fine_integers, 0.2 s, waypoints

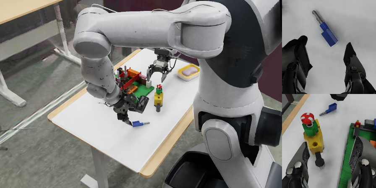R 311 -57 109, -23 94 -27, 97 24 0, 69. L 274 180 60, -33 -37 -87, -18 93 -33, 55. Camera -219 846 883, 43 -64 -64, -83 -56 0
31080,-5740,10914,-12023,-15284,-9094,6942,27378,18021,6003,1673,-27214,5152,5485

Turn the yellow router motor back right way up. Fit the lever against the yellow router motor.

29598,-5409,10489,-10714,-15924,-8230,7012,27412,17966,6007,6561,-26046,4104,5426
